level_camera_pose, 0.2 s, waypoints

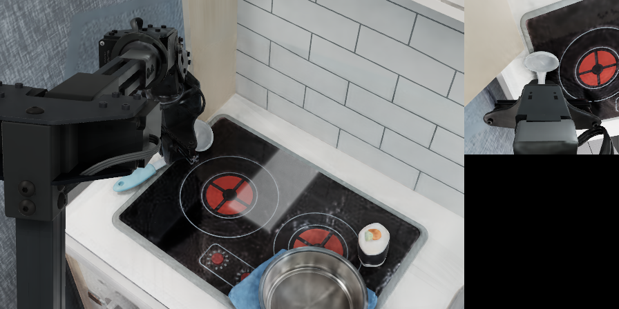R -68 574 458, -1 100 -1, 59 0 -81, 12. Camera 596, 0 79 62, 100 0 0
R483643365499600499559500419012

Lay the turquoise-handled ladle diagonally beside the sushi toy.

R484638364499600501559501419000
